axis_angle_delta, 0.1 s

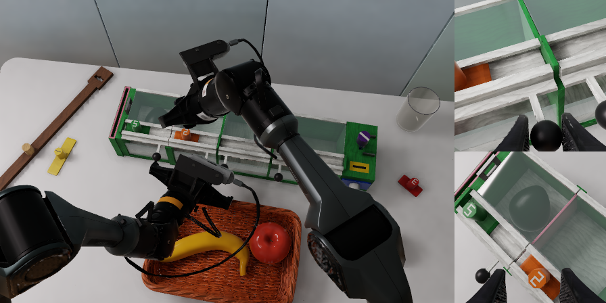R 427 89 190, 22 48 -85, 63 -74 -25, 34. L 364 54 93, 81 -22 -55, -31 -95 -8, 17. Camera 20 -35 939, 41 5 -91, 12 -99 0

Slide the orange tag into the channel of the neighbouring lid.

right position: 0.2 0.3 -1.3; rotation: -1.00 -0.03 0.04 0.5; gripper: 3.0
left position: 0.1 -0.1 1.8; rotation: 0.00 -1.00 -0.08 4.5; gripper: 1.1
